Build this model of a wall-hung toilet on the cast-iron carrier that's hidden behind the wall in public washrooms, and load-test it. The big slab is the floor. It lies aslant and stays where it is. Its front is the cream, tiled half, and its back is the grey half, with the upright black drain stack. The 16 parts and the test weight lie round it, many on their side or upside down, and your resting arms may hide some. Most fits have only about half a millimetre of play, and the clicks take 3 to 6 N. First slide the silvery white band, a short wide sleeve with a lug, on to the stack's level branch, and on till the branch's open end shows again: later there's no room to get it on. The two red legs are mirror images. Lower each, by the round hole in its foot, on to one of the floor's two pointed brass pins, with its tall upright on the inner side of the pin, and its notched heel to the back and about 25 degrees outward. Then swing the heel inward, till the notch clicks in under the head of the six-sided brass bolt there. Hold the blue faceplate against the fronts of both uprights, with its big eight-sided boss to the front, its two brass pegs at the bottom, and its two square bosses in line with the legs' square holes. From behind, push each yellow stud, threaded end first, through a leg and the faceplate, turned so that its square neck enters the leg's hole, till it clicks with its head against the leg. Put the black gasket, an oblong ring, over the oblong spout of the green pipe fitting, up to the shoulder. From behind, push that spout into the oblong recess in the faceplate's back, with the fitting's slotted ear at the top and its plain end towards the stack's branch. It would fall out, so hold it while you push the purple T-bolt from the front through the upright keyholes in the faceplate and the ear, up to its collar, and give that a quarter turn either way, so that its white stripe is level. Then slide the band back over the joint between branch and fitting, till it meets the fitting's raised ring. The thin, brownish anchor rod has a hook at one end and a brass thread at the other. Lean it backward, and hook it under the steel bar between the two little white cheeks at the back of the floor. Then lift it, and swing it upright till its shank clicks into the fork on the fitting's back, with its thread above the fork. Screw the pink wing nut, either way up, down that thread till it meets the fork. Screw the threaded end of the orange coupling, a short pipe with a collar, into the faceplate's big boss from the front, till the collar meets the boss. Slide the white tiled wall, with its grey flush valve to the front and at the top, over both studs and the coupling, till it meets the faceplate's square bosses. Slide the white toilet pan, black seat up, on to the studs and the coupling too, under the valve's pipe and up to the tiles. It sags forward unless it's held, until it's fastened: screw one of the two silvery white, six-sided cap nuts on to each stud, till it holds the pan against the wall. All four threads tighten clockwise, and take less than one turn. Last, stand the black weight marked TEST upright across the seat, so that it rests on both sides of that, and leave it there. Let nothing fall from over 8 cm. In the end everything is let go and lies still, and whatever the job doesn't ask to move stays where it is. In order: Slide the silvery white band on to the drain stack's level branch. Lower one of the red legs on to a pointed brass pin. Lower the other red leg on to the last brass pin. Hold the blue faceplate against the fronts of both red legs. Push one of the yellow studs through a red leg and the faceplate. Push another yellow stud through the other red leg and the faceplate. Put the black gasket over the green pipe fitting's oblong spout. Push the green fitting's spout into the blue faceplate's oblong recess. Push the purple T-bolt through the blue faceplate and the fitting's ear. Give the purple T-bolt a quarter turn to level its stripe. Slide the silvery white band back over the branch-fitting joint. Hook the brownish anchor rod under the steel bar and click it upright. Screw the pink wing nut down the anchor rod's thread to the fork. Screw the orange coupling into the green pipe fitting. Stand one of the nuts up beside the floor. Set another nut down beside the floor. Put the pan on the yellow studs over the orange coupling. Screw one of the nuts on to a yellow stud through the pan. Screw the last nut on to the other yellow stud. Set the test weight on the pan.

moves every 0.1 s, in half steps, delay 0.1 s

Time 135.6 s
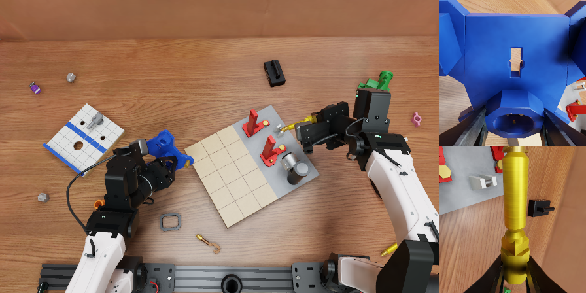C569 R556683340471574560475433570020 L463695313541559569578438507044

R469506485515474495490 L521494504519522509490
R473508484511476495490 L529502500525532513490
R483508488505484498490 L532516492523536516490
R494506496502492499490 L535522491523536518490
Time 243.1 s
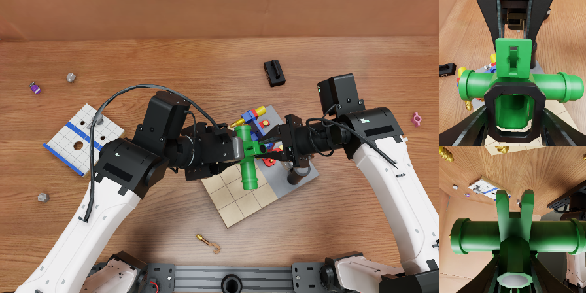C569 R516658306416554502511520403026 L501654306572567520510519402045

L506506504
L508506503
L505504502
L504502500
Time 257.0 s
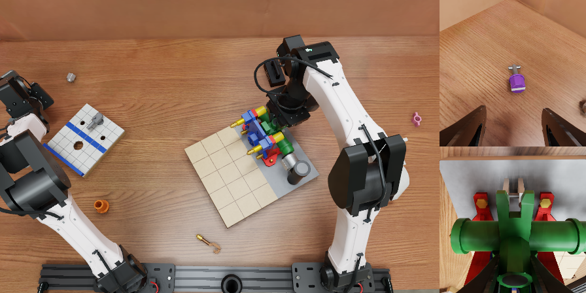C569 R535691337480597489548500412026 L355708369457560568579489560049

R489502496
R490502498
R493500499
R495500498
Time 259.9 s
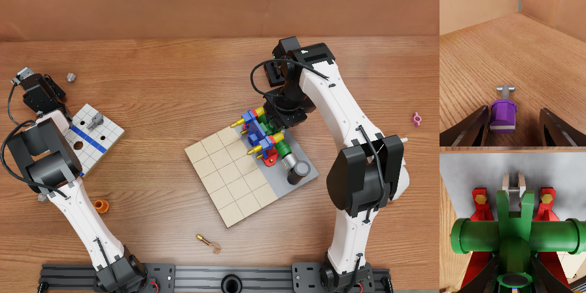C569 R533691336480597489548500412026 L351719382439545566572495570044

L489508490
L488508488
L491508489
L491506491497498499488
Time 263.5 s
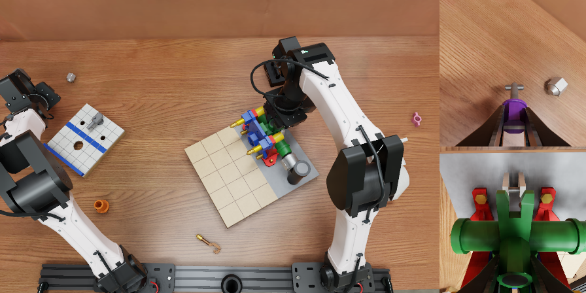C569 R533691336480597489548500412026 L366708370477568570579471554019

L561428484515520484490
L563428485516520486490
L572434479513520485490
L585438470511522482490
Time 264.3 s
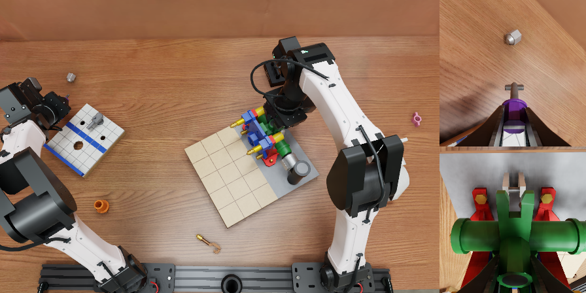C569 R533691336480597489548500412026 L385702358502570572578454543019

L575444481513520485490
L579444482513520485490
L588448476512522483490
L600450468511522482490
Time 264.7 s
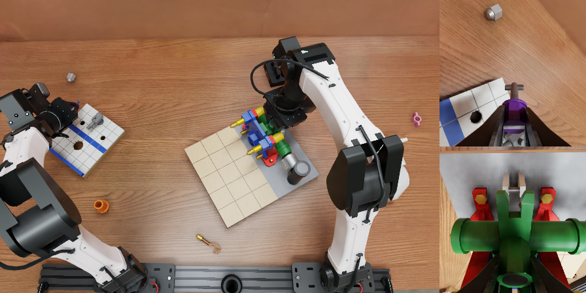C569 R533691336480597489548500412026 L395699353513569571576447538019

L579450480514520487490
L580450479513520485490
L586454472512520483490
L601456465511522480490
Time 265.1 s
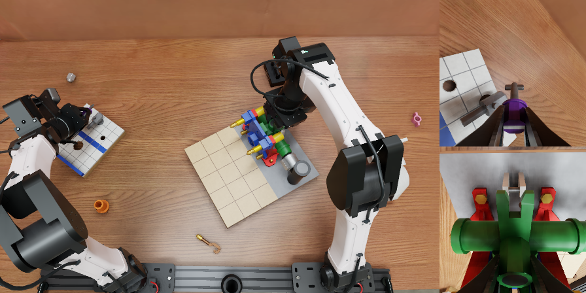C569 R533691336480597489548500412026 L406697348523567570574441533019

L580456477512520483490
L579456475512520483490
L585460470511520482490
L600460464511522480490
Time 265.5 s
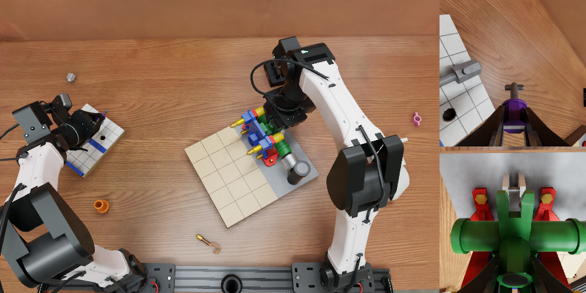C569 R533691336480597489548500412026 L416696342533565569570434528018

L581460474510518484490
L580460473510518482490
L584464468511518480490
L598464460510522478490
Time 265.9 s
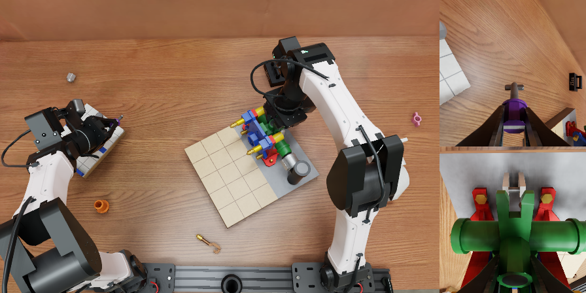C569 R533691336480597489548500412026 L426694338541562567567430524019

L577464472511518482490
L576462474511518482490
L583466469511520480490
L597466463510522478490
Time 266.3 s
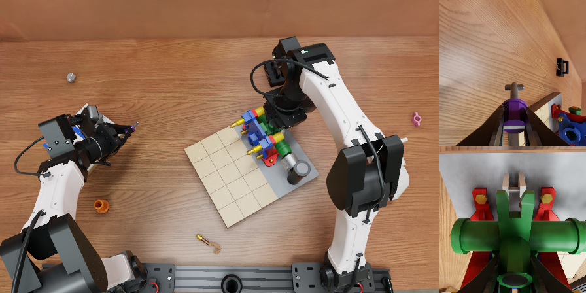C569 R533691336480597489548500412026 L438693332552558563561423520018

L577466472511518482490
L577466472510518478490
L584468467509520476490
L598470460506522473490
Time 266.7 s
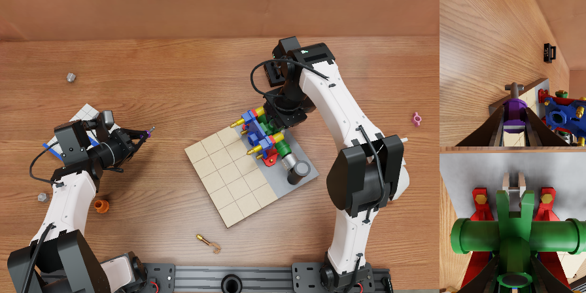C569 R533691336480597489548500412026 L449692328561552560556418515018

L577470467505518478490
L576470468505518476490
L582472467506520475490
L596474459505524472490
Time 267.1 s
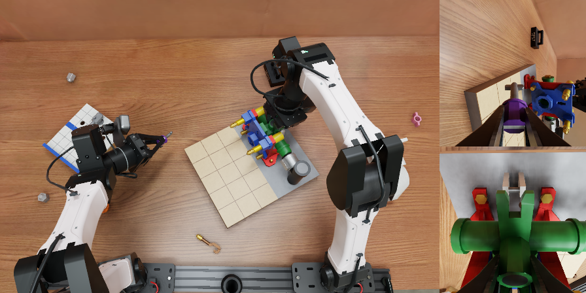C569 R533691336480597489548500412026 L461690324569545556549413510018

L576476464502520475490
L574478464499520474490
L583476465500522471490
L580480464498522472490
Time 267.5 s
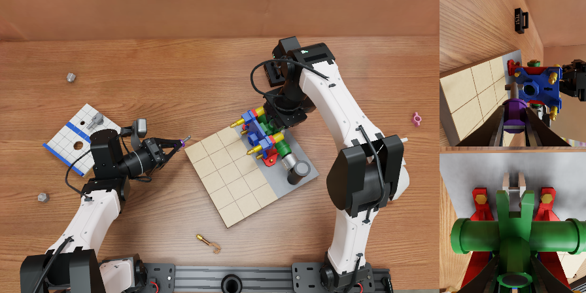C569 R533691336480597489548500412026 L473689321578536551540408504018

L578490465491524471490
L580496468490526469490
L581500470490528469490
L575504471486528469490
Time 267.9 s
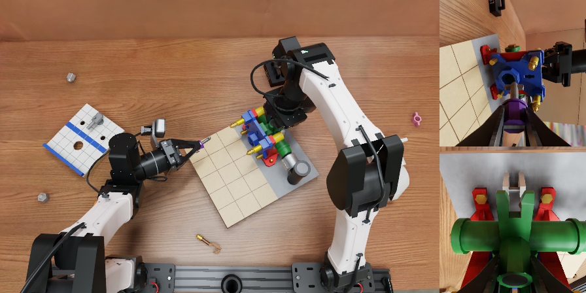C569 R533691336480597489548500412026 L485687319587523543527404496018

L564504477484526470490
L560504482483526472490
L561506490486522478490
L562502501492518482490
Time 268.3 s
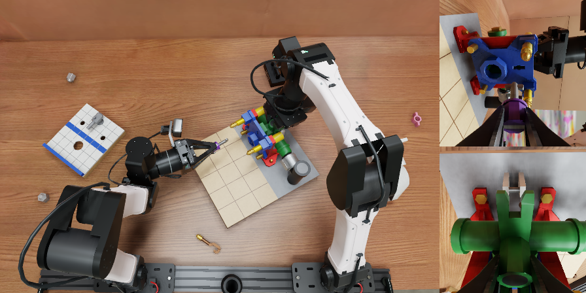C569 R533691336480597489548500412026 L495689318594511533512401497018

L556492512497514484490
L545486517501508488490
L536486517502504490490
L531482515507502492490
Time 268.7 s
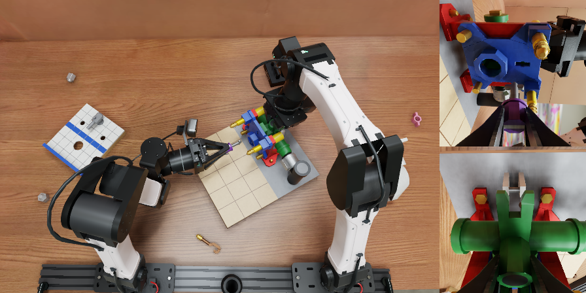C569 R533691336480597489548500412026 L503691319596505527505400501018

L529484515508502494490
L526484514508502494490
L526482514510500493490
L525482513510500493490
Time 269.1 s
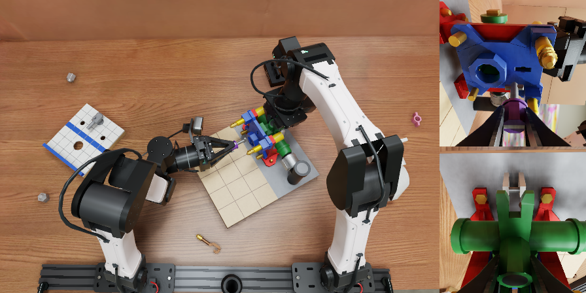C569 R533691336480597489548500412026 L506691321596503526503400501018

L525482513509500496490
L520482511509502496490
L515480509509502496490
L511482504509502496490
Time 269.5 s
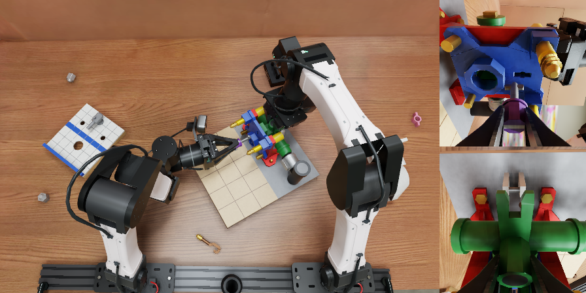C569 R533691336480597489548500412026 L508692322596502526502400501018

L510480502510502498490
L510480502510502498490
L510480502510502498490
L508482503510502498490
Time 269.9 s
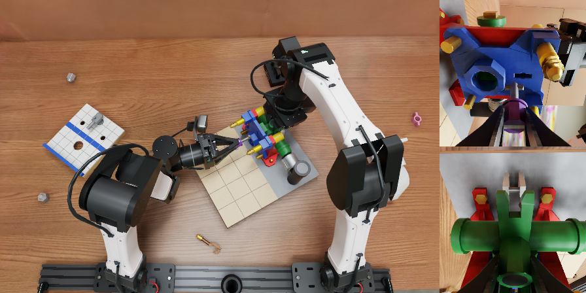C569 R533691336480597489548500412026 L509691323596501526501400500018

L505484502508500499490
L503490501
L502492499
L500492500
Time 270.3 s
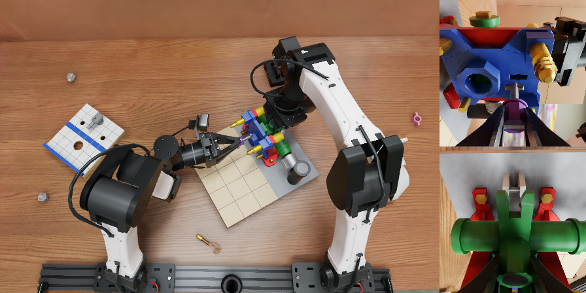C569 R533691336480597489548500412026 L510690323597500526501400498018

L500492500
L500494500
L500494500
L500494500
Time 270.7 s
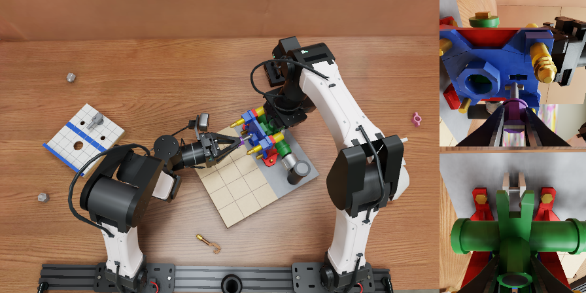C569 R533691336480597489548500412026 L510690323597500526501400497018

L500494500
hold
hold
hold
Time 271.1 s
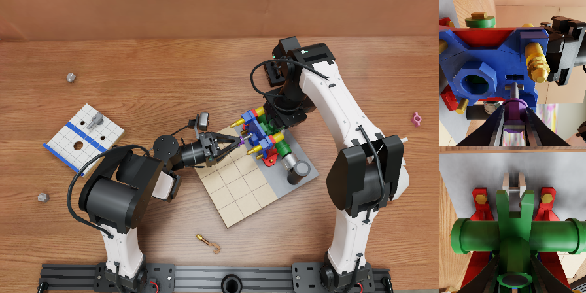C569 R533691336480597489548500412026 L510689323597500526501400496018

hold
L504500500
L508500503
L511500506
L512502508
L507506506
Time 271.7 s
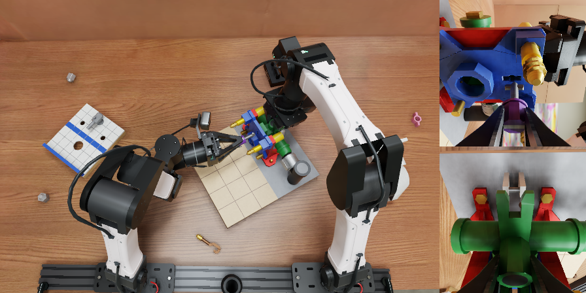C569 R533691336480597489548500412026 L511688323597499526500400495018

L504508505
L502510504
L501510502
L501510502
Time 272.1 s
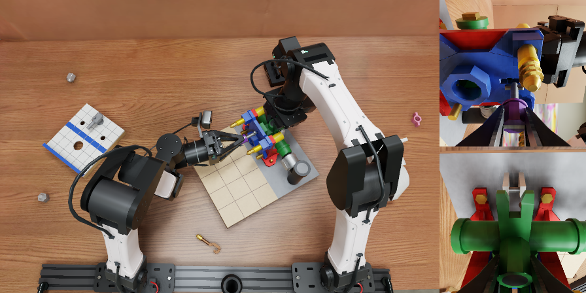C569 R533691336480597489548500412026 L512688324597499526500400495018

L500510500
L500510500
L500508500
L500508500
L500508500
L500506500
L500506500
L500506500
L500506500
L500506500
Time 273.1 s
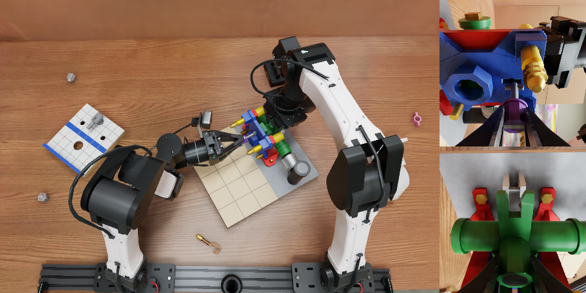C569 R533691336480597489548500412026 L512689324597499526500400496018

hold
hold
hold
hold
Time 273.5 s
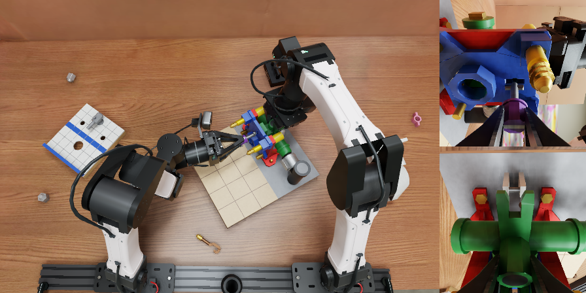C569 R533691336480597489548500412026 L512689324597500526501400497018

R498500496499500503490 L503498501
R497500493 L503498503
R497500493 L507498506
R498500495 L507500506
R499500494 L507502506
R499500494 L507502506
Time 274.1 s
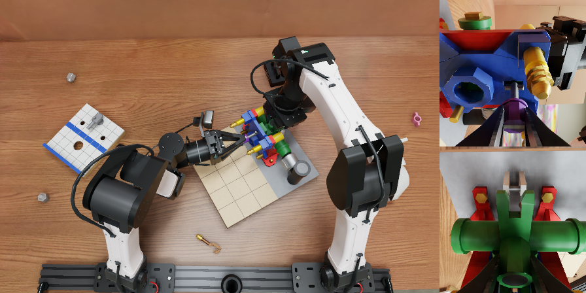C569 R533691336480597489548500412026 L513689324597499526500400496018

R499500494 L507500506
R499500494 L507500506
R499500494 L506500504
R499500494
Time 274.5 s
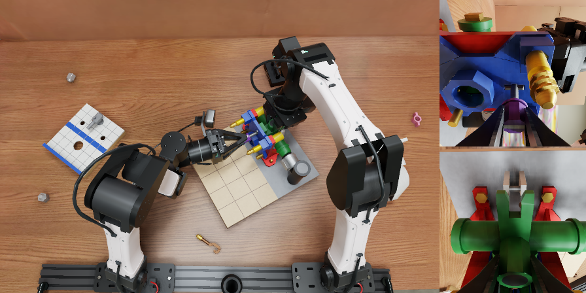C569 R533691336479597489548500412026 L514689325597499526500400496018

R499500494
R499500494
R500500496
R500500496
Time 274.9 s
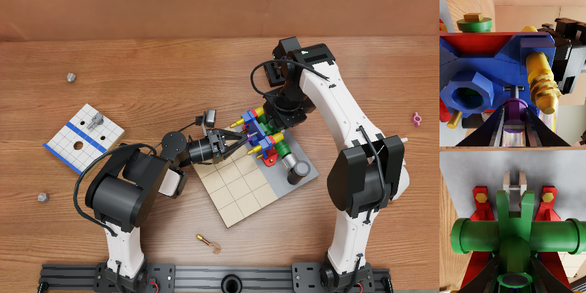C569 R533691336479597489548501412026 L514689325597499526500400496018

R500500496
R498500496
L503500501
L506500504
L509500505
L509500505
L509498505
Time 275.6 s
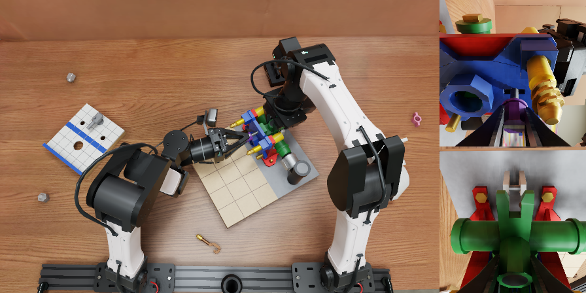C569 R533691336479597489548501412026 L515689326597500526500400496018

L509498505
L510498507502500499490
L510500507
L506500504
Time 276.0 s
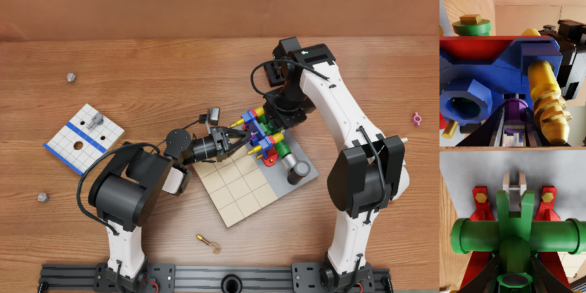C569 R533691336479597489548501412026 L517689327597500526500400496018

hold
hold
hold
L500500500502500499514
L500500500500500500507
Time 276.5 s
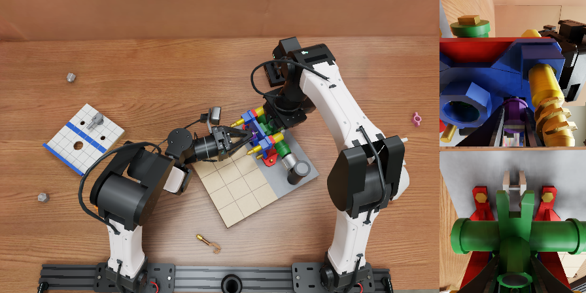C569 R533691336479597489548501412026 L518689327597499526500400496019

hold
hold
hold
hold
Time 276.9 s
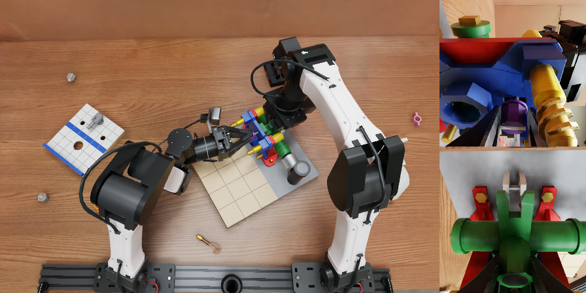C569 R533691336479597489548501412026 L518690327597499526500400496025

hold
L500498500499492498500
L500498500499484498500
L499498498497476499500
L494504496493472499500
L489498496495468498500
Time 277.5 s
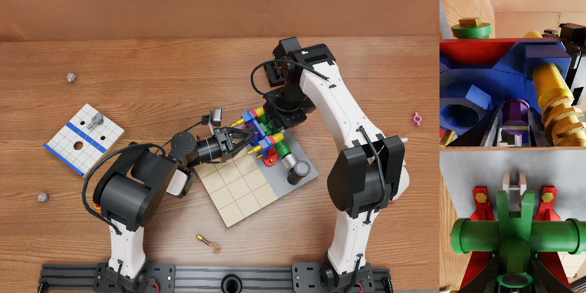C569 R533691336479597489548501412026 L519690327595499532501400496025

L488492499495468498500
L487492499495476498500
L487492501497484497500
L487494499497490497500
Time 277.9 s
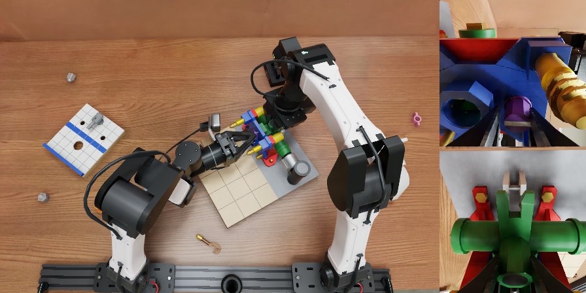C569 R533691336479597489548501412026 L519690327590500543501400497025

L489494496497494497500
L490494492
L491494491497498497492
L494492492498500496492
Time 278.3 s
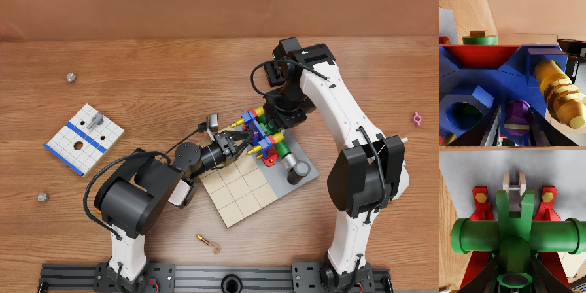C569 R533691336479597489548501412026 L518690328589500547501400498023

L498496495
L498498496
hold
hold
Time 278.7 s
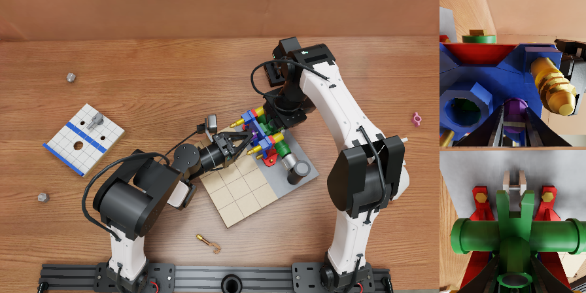C569 R533691336479597489548501412026 L518690327588499547500400499019

L499498498501502502481
L500498500501502502481
L500498500500500500482
L500498500502500499482
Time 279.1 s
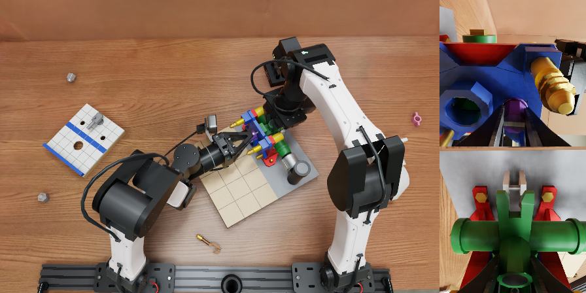C569 R533691336479597489548501412026 L518690327588500547500400499019

L500498500502500499482
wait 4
L503500503
R499500498 L505500506
L509500509
L511500510
R499500498501498502490 L513498509
R497500497 L513498509
R498500495 L513498509
R498500495 L513498509
R498500496 L513498509
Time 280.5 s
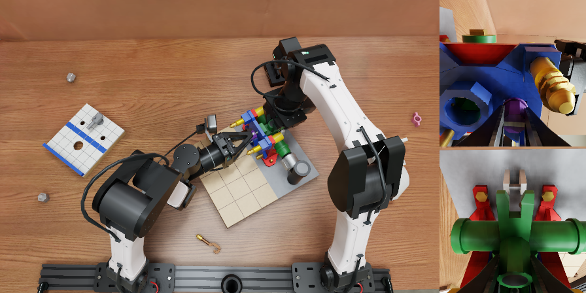C569 R532691336479597490548501412026 L518689327588499547500400499019

L510498508
L508498507
L504500505
L503500503
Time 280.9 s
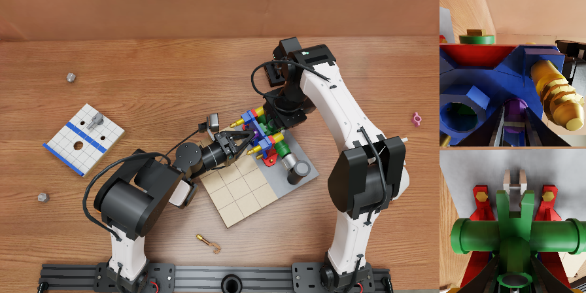C569 R532691336479597490548501412026 L519689328588499547500400499018

L503500503
L503500503
hold
L503500503
L503498503
L503498503
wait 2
L503498503
L503498501541500523507
L503500501582500544500
L503498501614498563500
L503500501629498571500
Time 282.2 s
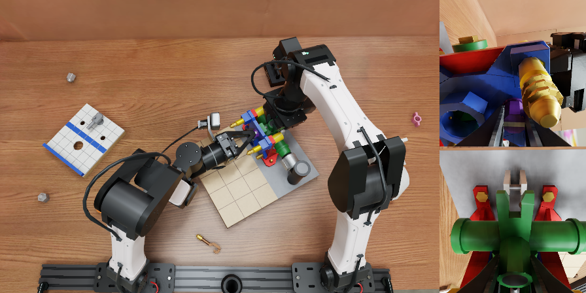C569 R532691336479597490548502412026 L519689328588499547511403478019

L503500501638498576500
L503500501641498579500
R497500497 L501500502643498578500
R497500497 L501502502644496580500
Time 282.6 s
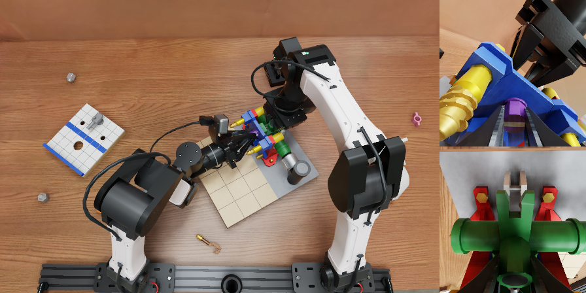C569 R533691336479597490548502412026 L518689330588500547539445426019

R497500497 L501502502603498559500
R497500497 L501500502564498535500
R497500497 L501500502531498519500
R497500497 L501500502515498509500
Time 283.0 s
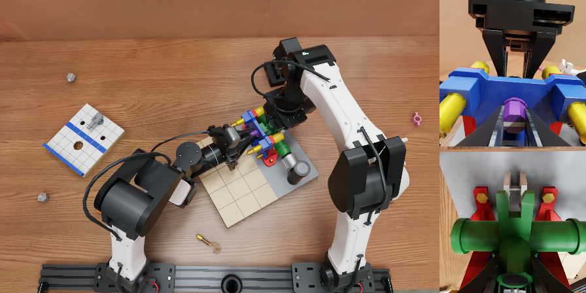C569 R533691336479597490548502412026 L518688331588501547547497412019

R497498497 L499500503507498506500
R497498497
R497498497
R497500497
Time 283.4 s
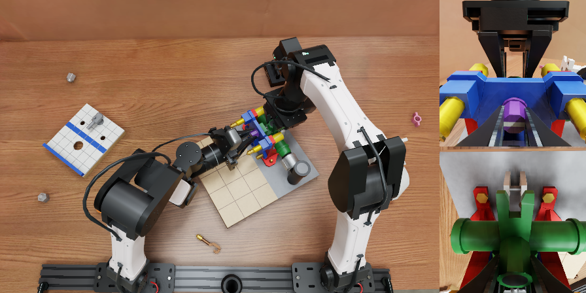C569 R533691336479597490548502412026 L518688331588501547547503412019

R497500497
R497500497
R497498497
R497498497
R497500497
R500500500497500503490 L498498501498498501490
R503500501 L497496499497500499490
R503500503
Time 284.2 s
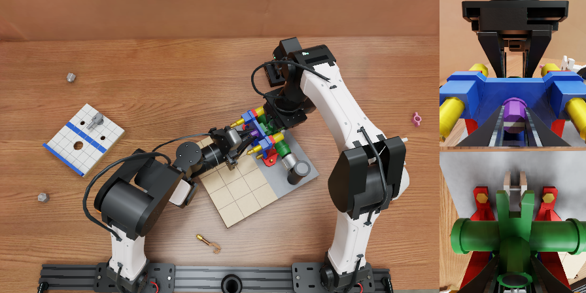C569 R533691336479597490548502412026 L518688331588501547547503412018

R503502503496502506490
R503502503 L497498499496498500514
R503502503 L497498499496498500507
R506502504
